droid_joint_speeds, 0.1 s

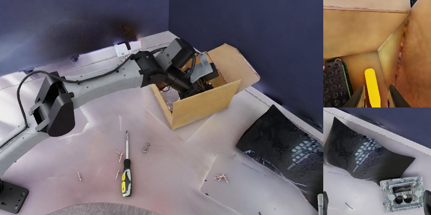R joints -13 77 98 -85 -5 -11, 270 -447 299, 45 -1 -89, -2 -100 1, 98. L joints -42 156 144 -35 27 3, 442 -102 60, 14 -74 -65, -85 -43 30, 24. Camera -24 -103 811, 46 14 -88, 29 -96 0

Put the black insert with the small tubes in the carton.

[0.00, 0.00, 0.00, 0.00, 0.00, 0.00, 0.00, 0.02, -0.05, 0.24, -0.34, 0.02, 0.02, 0.76]
